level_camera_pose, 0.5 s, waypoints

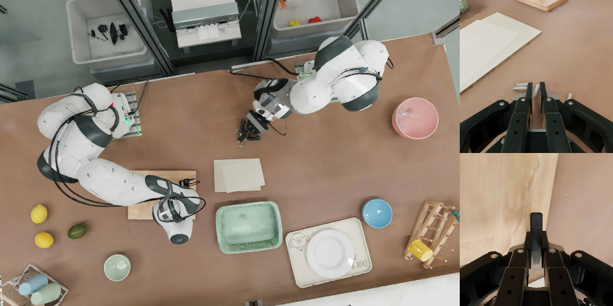R -210 1316 -39, -6 82 58, -13 -58 81, 12. L 52 1354 172, -64 51 -57, -66 2 75, 12. Camera 1380, 0 100 8, 100 0 0
R447829240494582558487442581012 L513839293436551443434502575012

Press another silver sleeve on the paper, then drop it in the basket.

R448829240494582557487442581000 L513838293436550442434502575011
